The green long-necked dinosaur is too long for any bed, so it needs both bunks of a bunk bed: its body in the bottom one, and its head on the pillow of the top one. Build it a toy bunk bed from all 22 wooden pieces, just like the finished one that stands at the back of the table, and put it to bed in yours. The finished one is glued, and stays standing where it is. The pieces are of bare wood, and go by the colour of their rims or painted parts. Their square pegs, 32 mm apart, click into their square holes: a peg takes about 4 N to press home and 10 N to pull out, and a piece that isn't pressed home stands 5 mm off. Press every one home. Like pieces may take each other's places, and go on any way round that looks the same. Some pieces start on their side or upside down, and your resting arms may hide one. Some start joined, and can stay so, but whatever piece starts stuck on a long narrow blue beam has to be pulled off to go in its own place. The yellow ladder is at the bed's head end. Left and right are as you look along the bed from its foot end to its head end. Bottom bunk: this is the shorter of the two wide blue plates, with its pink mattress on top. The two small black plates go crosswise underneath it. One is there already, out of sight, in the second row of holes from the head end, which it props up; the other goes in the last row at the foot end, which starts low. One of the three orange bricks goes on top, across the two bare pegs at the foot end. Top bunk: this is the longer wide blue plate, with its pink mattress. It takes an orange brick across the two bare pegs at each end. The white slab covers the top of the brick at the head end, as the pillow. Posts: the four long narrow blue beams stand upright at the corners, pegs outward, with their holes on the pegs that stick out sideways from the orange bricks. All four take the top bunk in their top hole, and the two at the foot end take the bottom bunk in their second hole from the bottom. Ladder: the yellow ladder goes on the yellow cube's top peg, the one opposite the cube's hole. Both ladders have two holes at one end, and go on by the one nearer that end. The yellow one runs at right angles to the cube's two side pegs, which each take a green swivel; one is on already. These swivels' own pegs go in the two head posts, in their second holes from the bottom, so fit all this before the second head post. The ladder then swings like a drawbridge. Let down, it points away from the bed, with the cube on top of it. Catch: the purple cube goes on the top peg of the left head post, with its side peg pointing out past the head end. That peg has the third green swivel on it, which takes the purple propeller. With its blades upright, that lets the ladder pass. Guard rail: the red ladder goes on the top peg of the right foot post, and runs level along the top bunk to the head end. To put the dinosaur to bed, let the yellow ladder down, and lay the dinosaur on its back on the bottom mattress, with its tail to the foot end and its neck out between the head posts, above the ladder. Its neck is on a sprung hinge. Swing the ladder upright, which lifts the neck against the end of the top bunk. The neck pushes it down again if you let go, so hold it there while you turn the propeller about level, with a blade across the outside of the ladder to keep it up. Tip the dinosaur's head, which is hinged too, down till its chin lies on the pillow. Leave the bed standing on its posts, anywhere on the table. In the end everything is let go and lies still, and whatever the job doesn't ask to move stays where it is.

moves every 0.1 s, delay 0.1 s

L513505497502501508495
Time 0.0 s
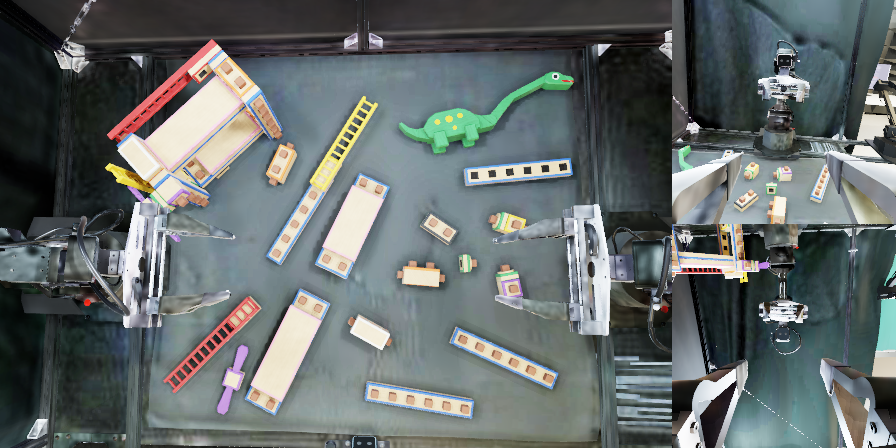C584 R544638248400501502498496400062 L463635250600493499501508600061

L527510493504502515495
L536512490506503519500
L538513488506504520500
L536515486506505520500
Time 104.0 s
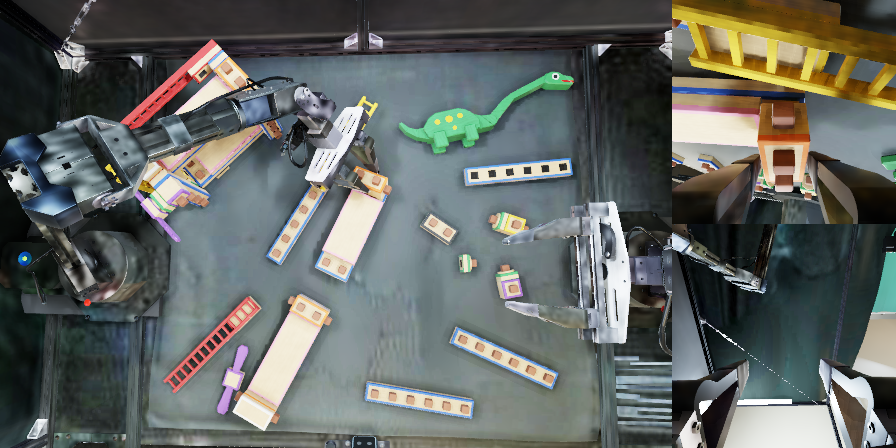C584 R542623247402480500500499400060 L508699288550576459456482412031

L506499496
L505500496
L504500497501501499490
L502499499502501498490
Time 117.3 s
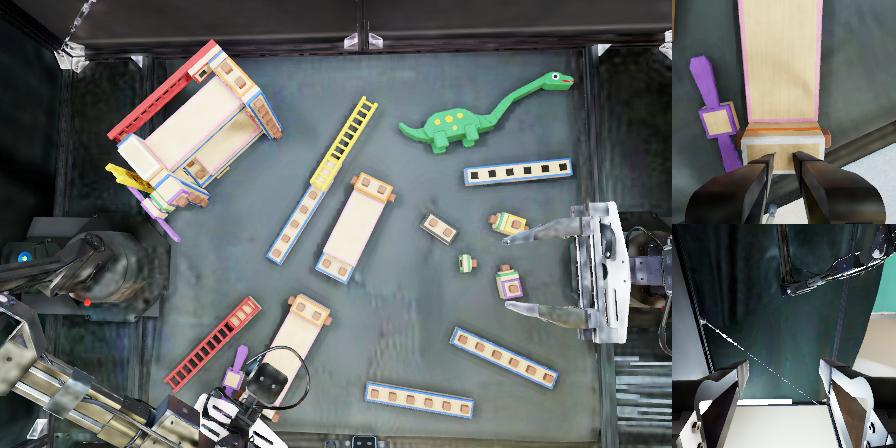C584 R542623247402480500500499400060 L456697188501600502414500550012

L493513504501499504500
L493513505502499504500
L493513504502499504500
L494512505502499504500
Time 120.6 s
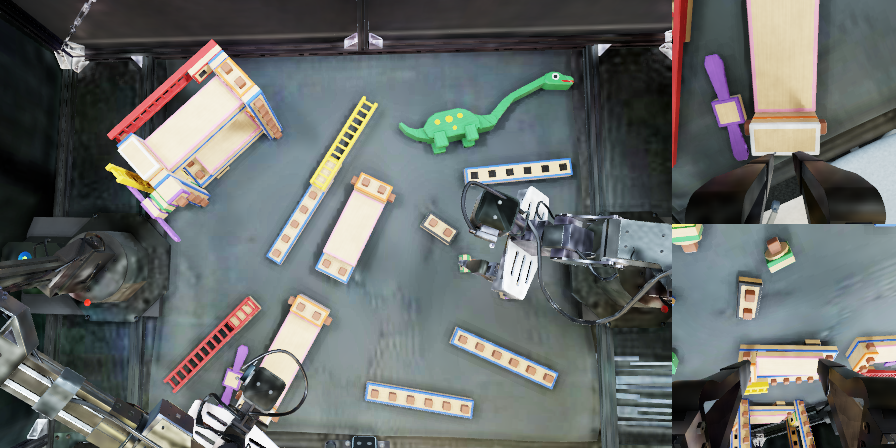C584 R544678259451587506461484409056 L456690188500600502414499551012

R506516505495506481500
R502516507496506481500
R498516508496506481500
R495518509497506481500
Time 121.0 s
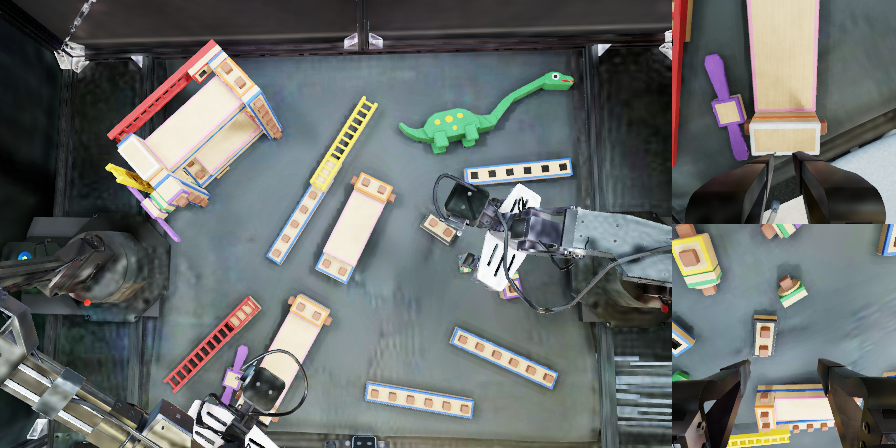C584 R546686260475597503451490413056 L456690188500600502414499551012

R495518510497506482500
R496510507499504488500
R497508505499503493500
R497508504500502496500
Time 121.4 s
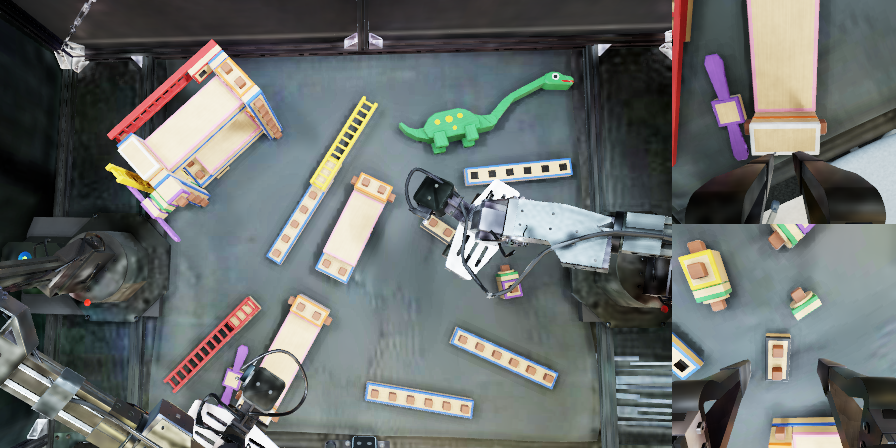C584 R545692263494600502446498416056 L456690188500600502414499550012

R498508503500502497500
R498506503
R497504503500501499500
R497503503501501499500
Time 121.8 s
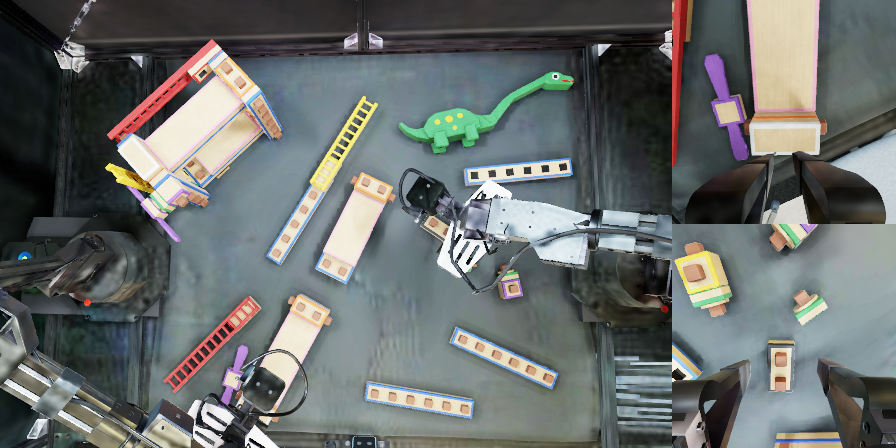C584 R545697263499600501444500417056 L456690188500600502414499550012

R498503503501502499500
R497503502
R497501502500501500500
R497498501
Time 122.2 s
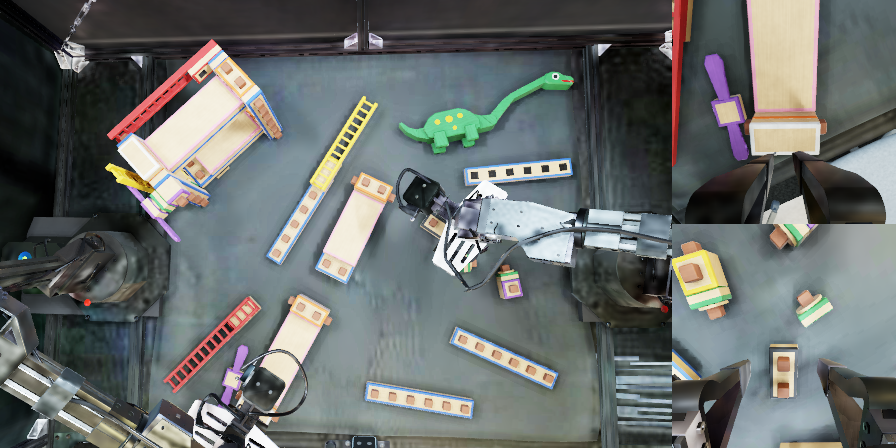C584 R545700264501600501443502418056 L456690188500600502414499550012

R497496501
R497494501
R498494501
R498494501
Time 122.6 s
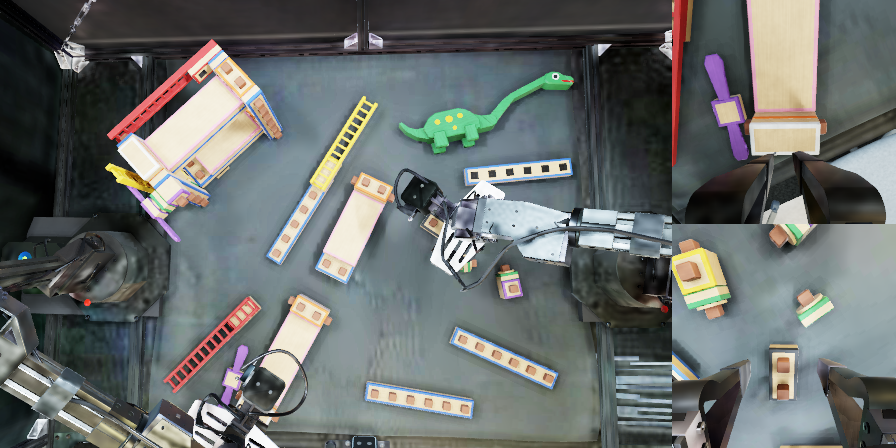C584 R544700264502600501443502418056 L456690188500600502414499550012

R498495501
R499495501
R499496500
R500498500
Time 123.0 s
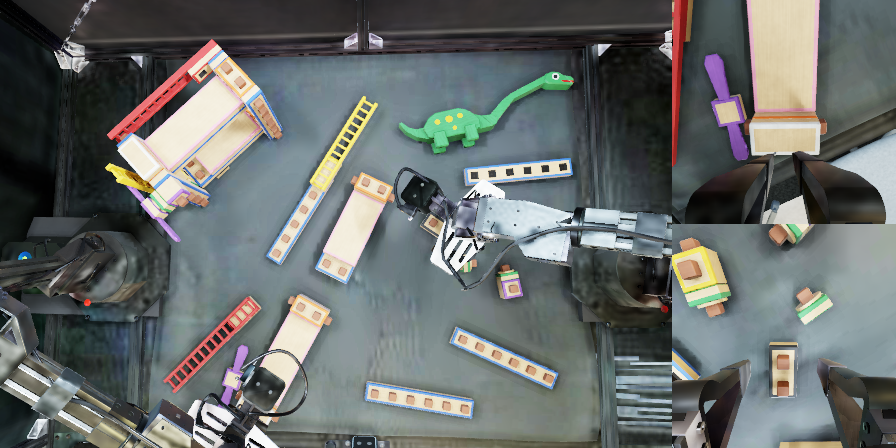C584 R544699264501600501443502418056 L456690188500600502414499550012

hold
hold
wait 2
R500511500
R500520499
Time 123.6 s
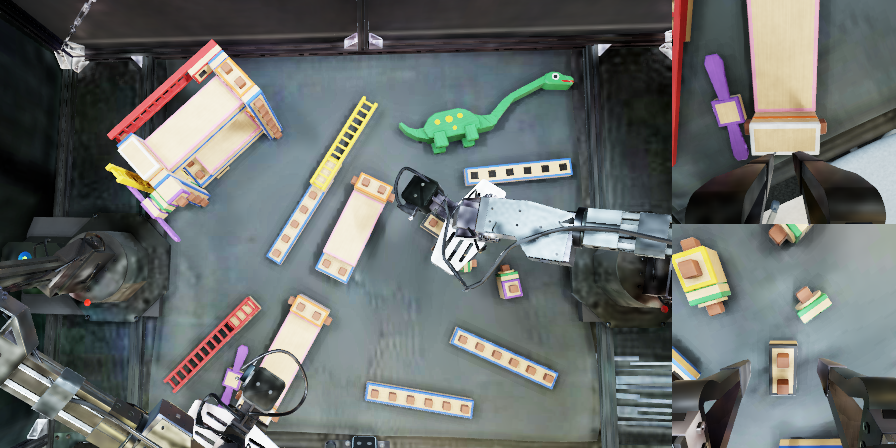C584 R544699264500600501443501418056 L456690188500600502414499550012

R502521499
R505521498499501498500
R505521498
R505521498
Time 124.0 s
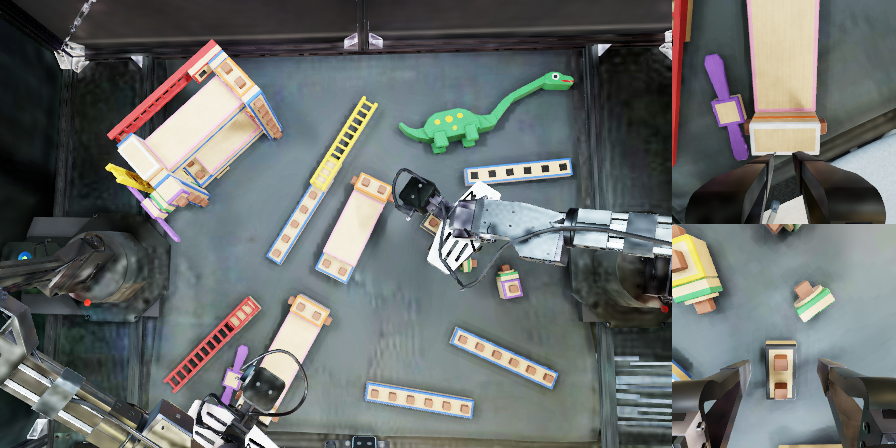C584 R543704264499600502442501418056 L456690188500600502414499550012

R505519498
R506515498
R506514498
R505514498
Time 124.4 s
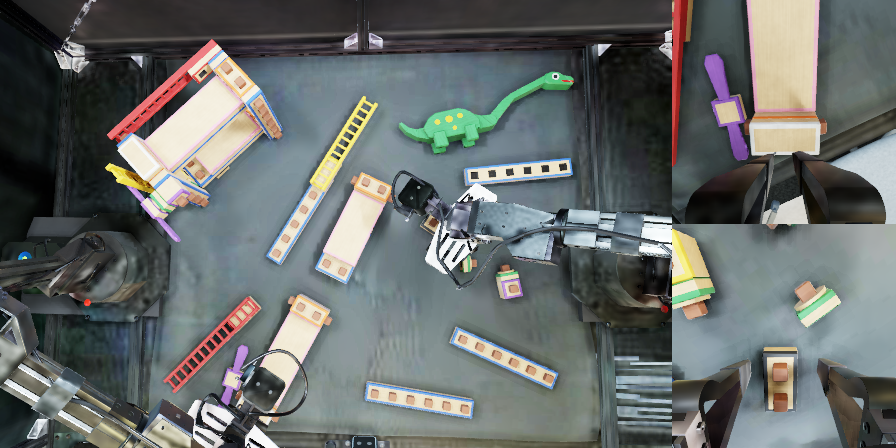C584 R543708264499600502442501418056 L456690188500600502414499550012

R505514498
R506514498
R505511498
R505509498
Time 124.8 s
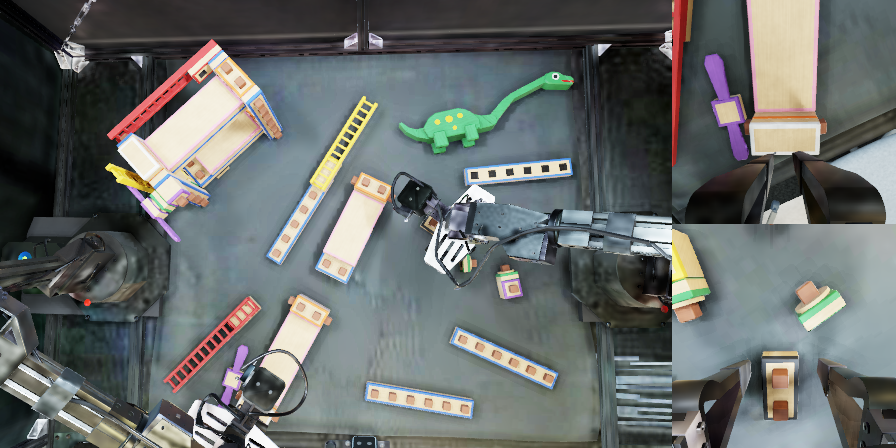C584 R542711264499600502442501418056 L456690188500600502414499550012

R506507498
R506506498
R506506498
R506506498
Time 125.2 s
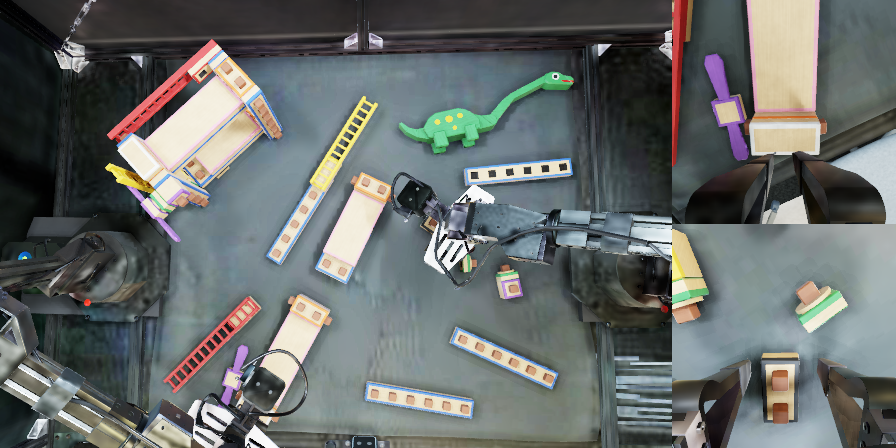C584 R543711264499600501442501418056 L456690188500600502414499550012

R505505498
R502502498500500499460
R501501500500500500460
R501501499500500500460
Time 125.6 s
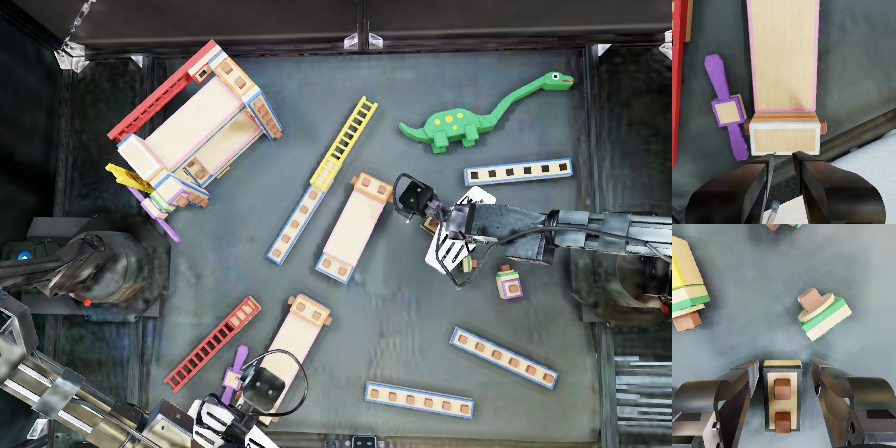C584 R544712264501600501442501419037 L456690188500600502414499550012

R501501499500500500470
R501500500500500500470
R501500500500500500470
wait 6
R500491500
R499482500
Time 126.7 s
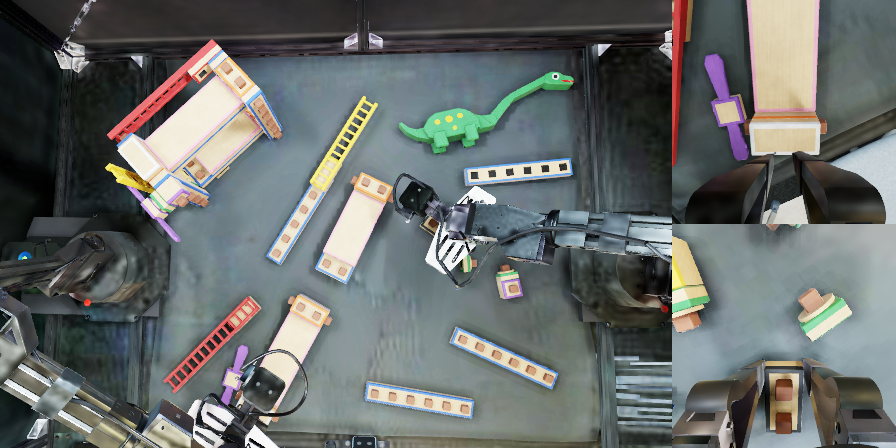C584 R544712264501600501442501419031 L456690188500600502414499550012

R497470500500499501490 L511495509497505495540
R493462501501499503490 L522491517494510490540
R480464500503496511490 L531487527493513486531
R469470499504492517490 L533487532494513485511
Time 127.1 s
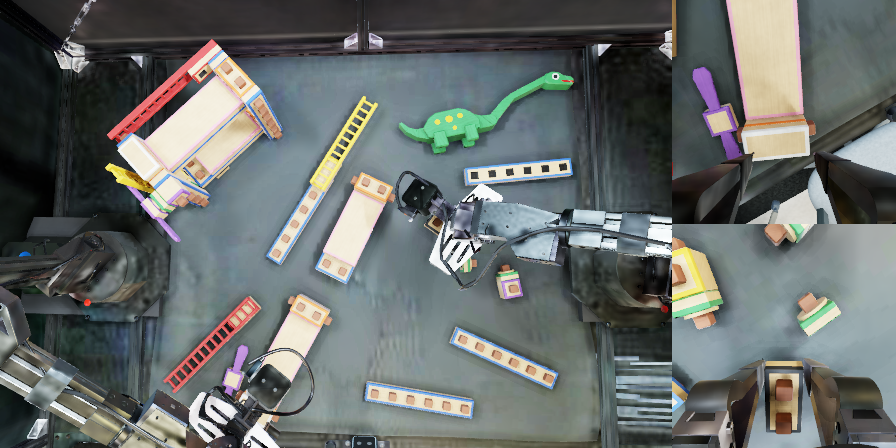C584 R544704264499600501442501419031 L461687191509599496420510560052

R473480499503493514490 L521493523497508490500
R472482497504492515490 L519494522498508489500
R467482496505491518490 L521493524498511487500
R462478494506489521490 L525489529498512484500
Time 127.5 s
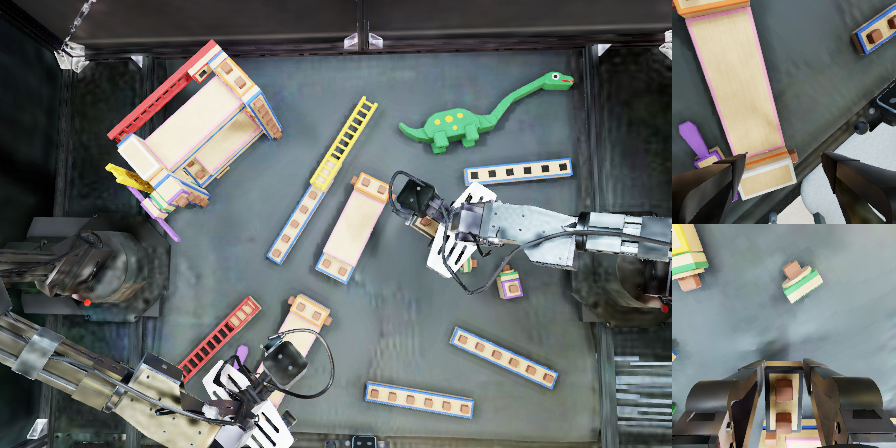C584 R537699264485599504448495415031 L468684198521597490429522567055

R464478494506489521490 L527488533499511483500
R466478493506489521490 L524490532501511482500
R467479492506489521490 L522491531502511482500
R467478490506490522490 L520492530504511482500
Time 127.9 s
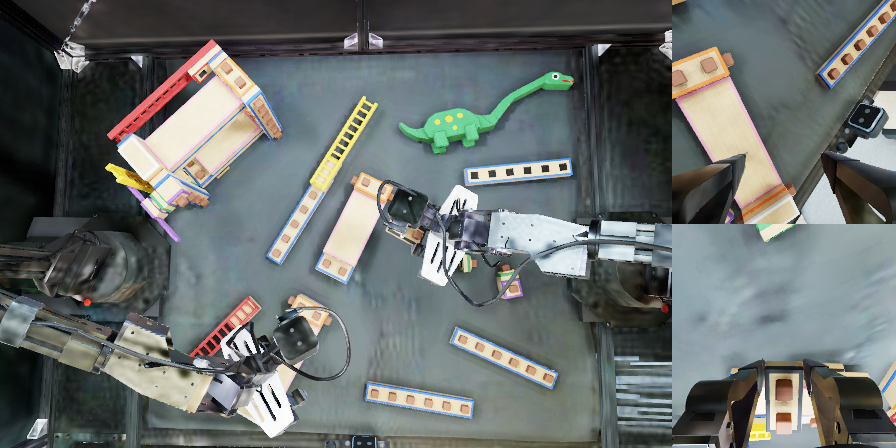C584 R524693262458591507462489408031 L477679209541590484449537578055

R469478490507490522490 L520492530504510481500
R470478489507490522490 L518492530505510481500
R472479489507490521490 L517492530506509481500
R474478488507491521490 L515493528507508481500
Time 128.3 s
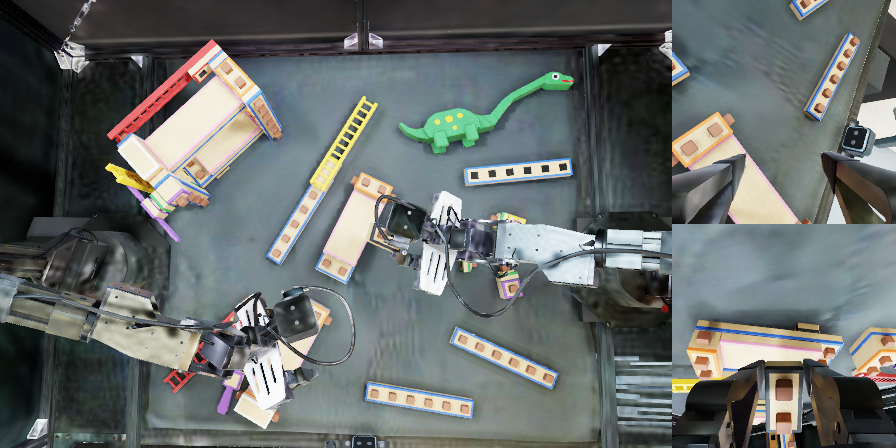C584 R514688259437577507476489404031 L483675219559579483469541586055

R475477488507492522490 L514493528508507481500
R478476486507492522490 L512494527509507481500
R480476486507492522490 L510494527509506481500
R483475485508492522490 L508495526509505481500
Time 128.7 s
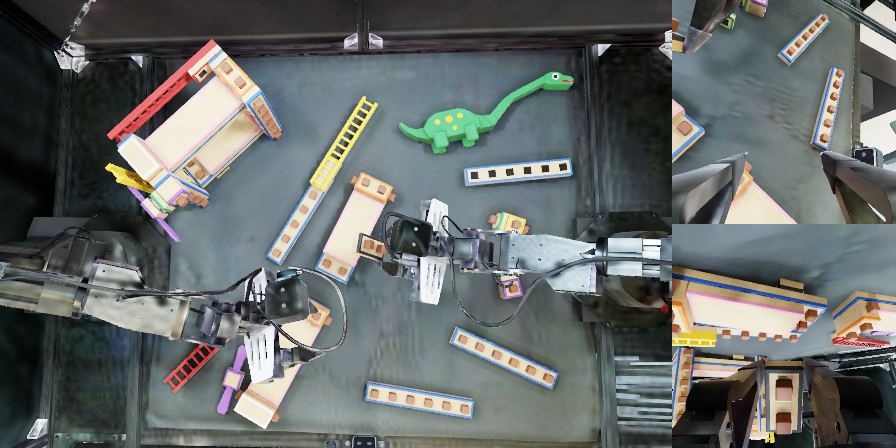C584 R507682255419559507486492401031 L487672227574565484488537592055

R485475485508492522490 L506495526510503481500
R489476484508492521490 L504495527510502482500
R492476484508493521490 L502494527512502482500
R495484488505495514490 L500494528513502482500
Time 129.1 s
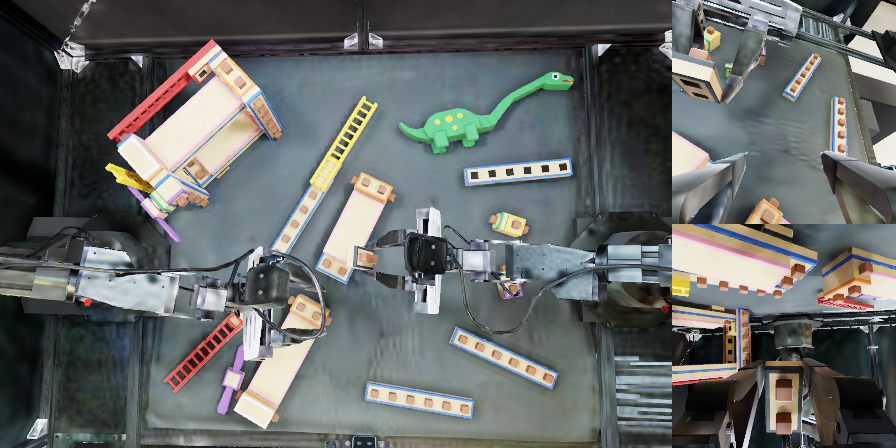C584 R504674251407536504495498400031 L488669236586549488499526596055

R497492492502497507490 L498492527514501482500
R499497496 L496494525513500485500
R499498496 L495495521511499487500
R499498497 L495497518509498490500
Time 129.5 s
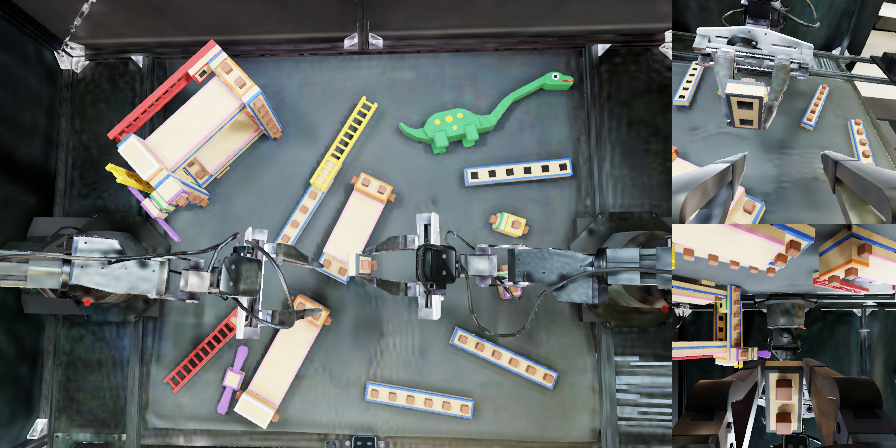C584 R503672250405531502498500400031 L487665243594532493504510599055

R499498498 L497500513506498494500
R499498498 L501503511504498496500
R499498498 L504504510504498497500
R499499498 L506506510504498497500
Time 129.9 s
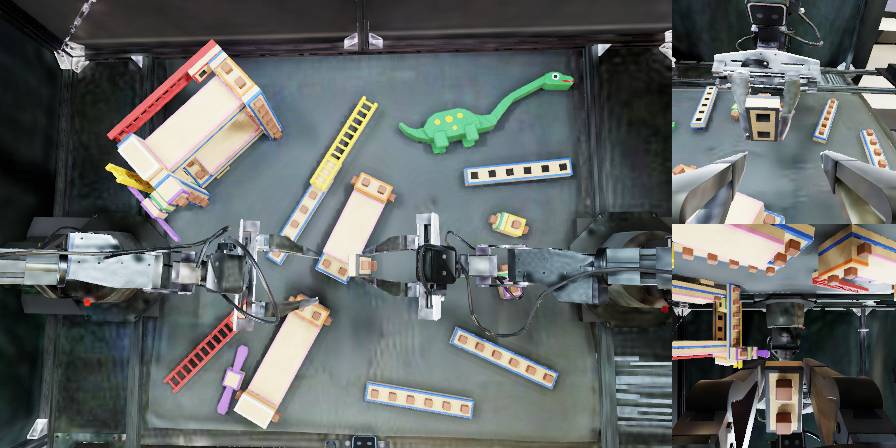C584 R503672250405531502498500400031 L487663246597525495504503600055

L507506509504498497500
L507507510504498498500
L506506510504498498500
L504506507503499499500
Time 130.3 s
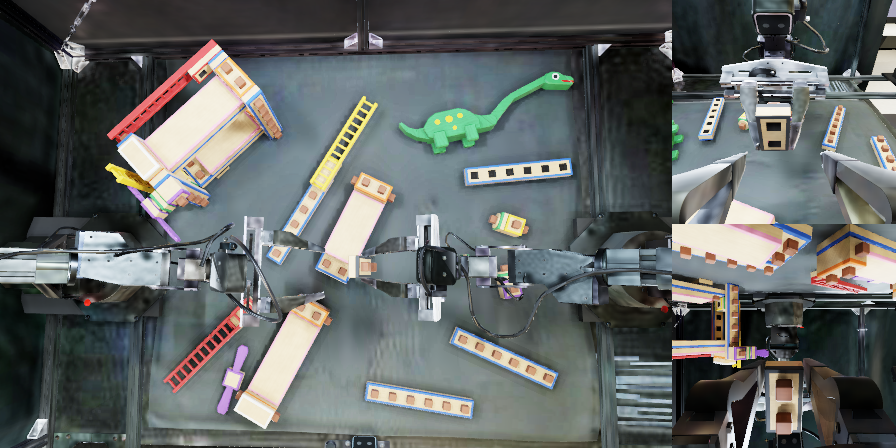C584 R503672249405530502498500400031 L489663248598521497503499600055

L502506505
L501506504
L501507504
L501507504
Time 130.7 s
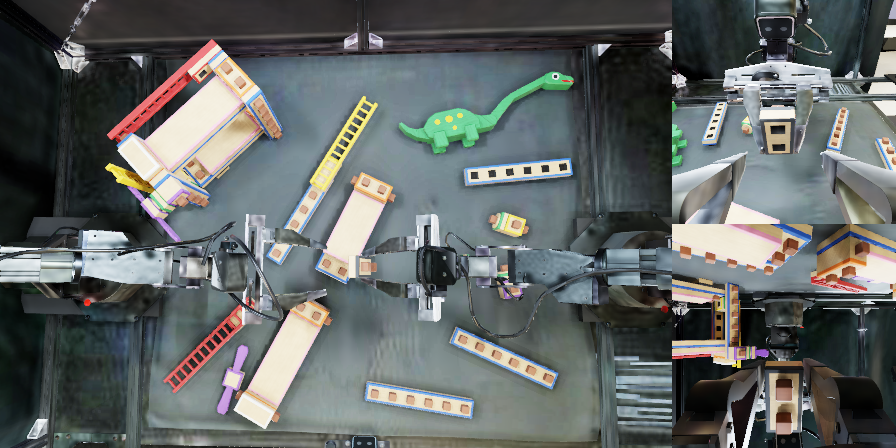C584 R503672249405530502498500400031 L489663249598520498503498600055

L500505503
L500504502
L500503501
L500502501
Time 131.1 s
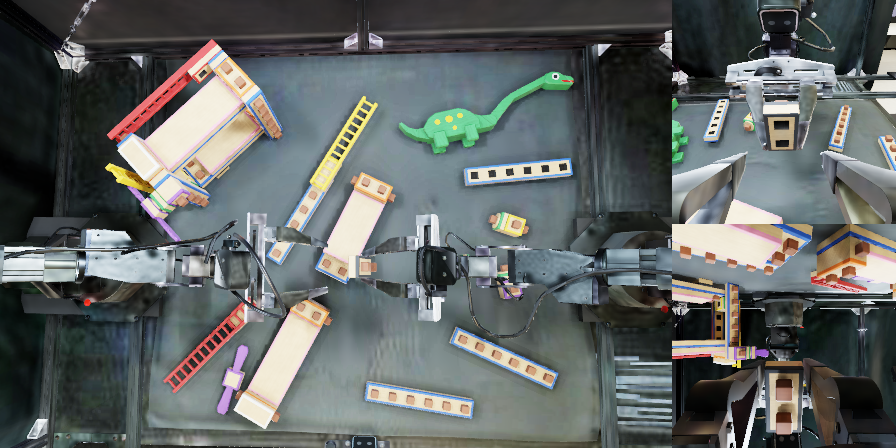C584 R503672249405530502498500400031 L490664250598521498502498600055

hold
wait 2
L509502500
L517504500
L517501500
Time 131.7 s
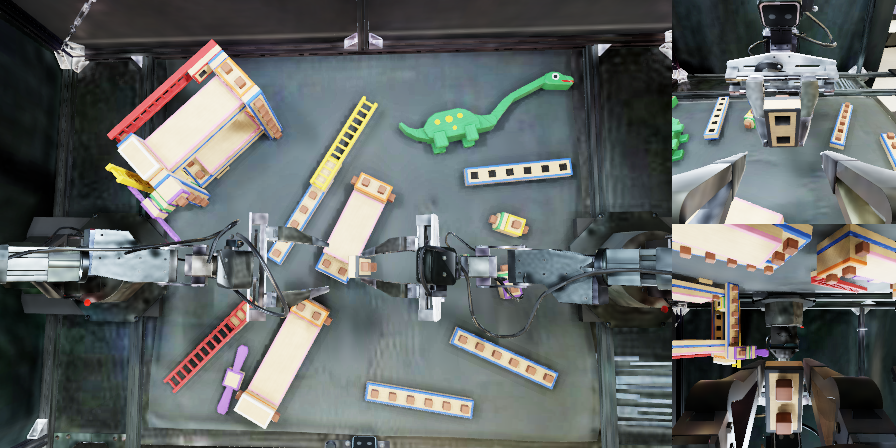C584 R503672249405530502498500400031 L491667250597522498502498600055

L517498500
L517498500
L517497500499499499500
L514497500
